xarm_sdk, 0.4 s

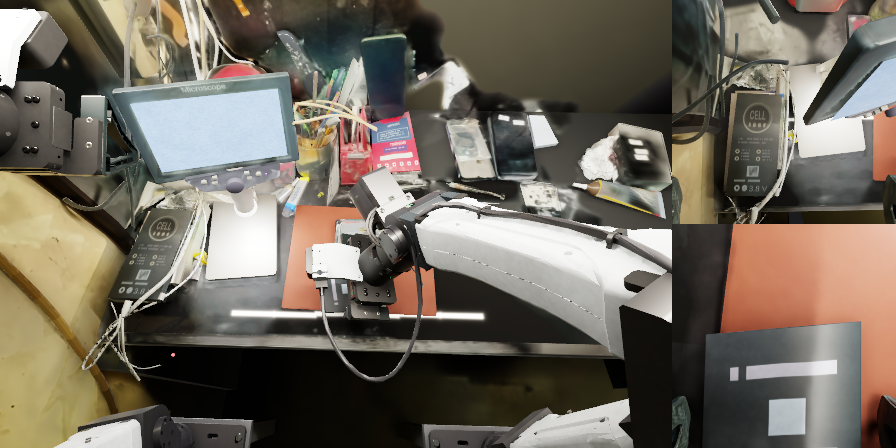R 236 -13 19, -5 41 -91, 99 11 -1, 91. L 280 272 301, 48 -1 -88, 0 -100 1, 98. Camera 58 2 556, 49 1 -87, 2 -100 0
right.set_servo_cartesian([236.3, -12.8, 19.4, -179.5, -24.7, 95.8])
right.set_gripper_position(789)
left.set_servo_cartesian([279.8, 271.6, 301.5, 179.3, -28.5, 0.3])
left.set_gripper_position(850)

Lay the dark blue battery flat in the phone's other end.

right.set_servo_cartesian([235.3, -13.3, 16.1, -178.9, -24.3, 95.7])
right.set_gripper_position(791)
left.set_servo_cartesian([279.8, 271.5, 301.7, 179.3, -28.5, 0.3])
